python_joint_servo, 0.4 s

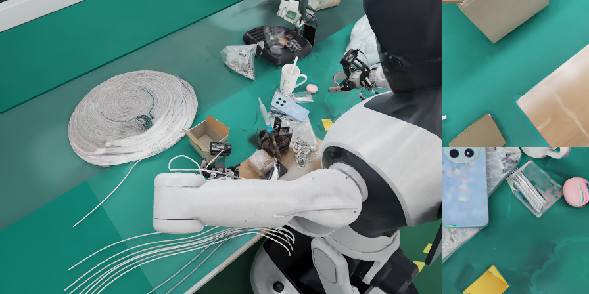R joints -119 -60 123 -134 -47 -15 50, 363 -356 204, 81 19 -56, 26 -96 5, 120. L joints -19 -36 71 -119 2 28 29, 384 209 117, 70 -45 -55, -60 -79 -12, 120. Camera -81 568 1106, 44 -34 -83, -62 -78 0
right.servo_j([-2.078, -1.044, 2.141, -2.334, -0.814, -0.257, 0.866])
right.gripper.move(0.120)
left.servo_j([-0.330, -0.621, 1.241, -2.079, 0.043, 0.490, 0.505])
left.gripper.move(0.120)

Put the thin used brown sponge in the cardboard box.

left.servo_j([-0.757, -0.695, 1.522, -1.890, 0.346, -0.149, 0.307])
